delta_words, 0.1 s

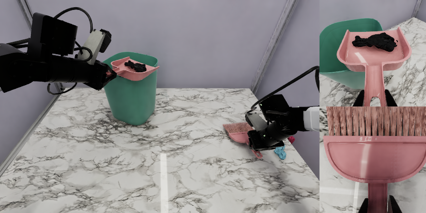R 367 527 401, -1 94 34, 99 -3 12, 21. L -149 254 459, 44 48 76, 85 7 -53, 21. Camera 568, 1 64 77, 100 -1 0

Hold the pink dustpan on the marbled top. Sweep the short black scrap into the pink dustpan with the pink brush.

R right 1 down 15 away 6 tipaway 2 cw 1 tipleft 1 close 21 L right 5 up 28 away 15 tipaway 6 ccw 1 tipright 5 close 21
